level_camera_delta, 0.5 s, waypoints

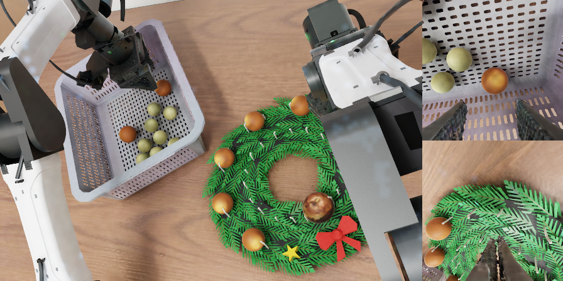R -39 628 387, -15 95 28, 54 32 -78, 0. L -399 622 594, 11 99 8, -20 -6 98, 46. Camera 699, -33 79 52, 92 39 0

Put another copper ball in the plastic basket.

R500500500 L497509498497497500501
